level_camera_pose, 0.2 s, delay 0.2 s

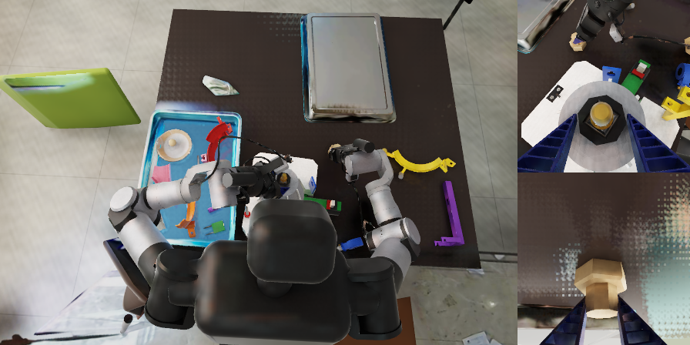R 299 1304 593, -11 87 49, -97 0 -23, 32. L 68 1082 382, 65 70 30, 43 -1 -90, 57. Camera 1341, -1 94 35, 100 1 0
R575826398489587549403500477032 L517771346565570530543499410057

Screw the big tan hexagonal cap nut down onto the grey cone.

R575817398489587548403500477000 L515768345565570530543499410057
